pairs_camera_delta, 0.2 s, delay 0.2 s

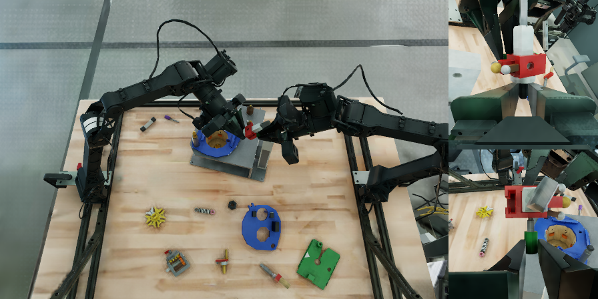R 105 -38 848, -87 22 44, 2 -88 48, 11. L 51 -42 844, 66 74 14, -40 50 -77, 10. Camera 1023, -1 -43 -90

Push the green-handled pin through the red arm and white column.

R: position x=-4 y=-3 z=-5 rotation rx=-0.2 ry=-0.3 rz=+0.4 grip=-11 | L: position x=+0 y=+0 z=+0 grip=-10
